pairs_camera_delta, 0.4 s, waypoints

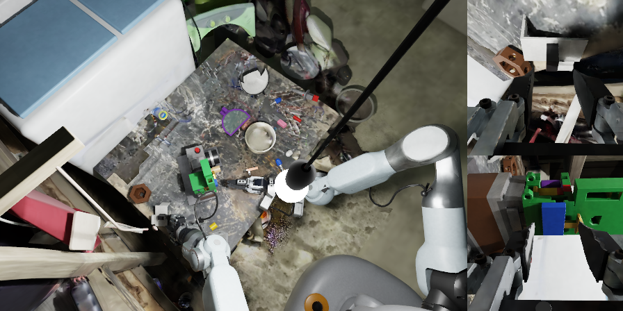R -10 95 983, -100 -8 4, -1 -36 -93, 39. L -230 227 1010, -60 -13 79, -4 99 13, 35. Camera 1099, 0 -33 -94

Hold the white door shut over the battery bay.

R: position x=+0 y=+0 z=+0 grip=+1 | L: position x=-31 y=-6 z=+41 rotation rx=+0.0 ry=+0.0 rz=+0.2 grip=+1
